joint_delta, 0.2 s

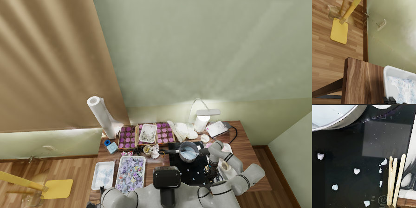R joints 20 76 -115 -100 -109 -103 208, 147 -323 105, -33 -3 -94, 11 -99 -1, 1. L joints 64 -128 94 111 159 24 -243, 132 455 57, 52 44 -73, 81 1 58, 5. Camera -88 34 1276, 63 0 -78, -4 -100 -3

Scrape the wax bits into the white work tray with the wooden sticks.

R500500499501500500500499 L502499499504499500500495
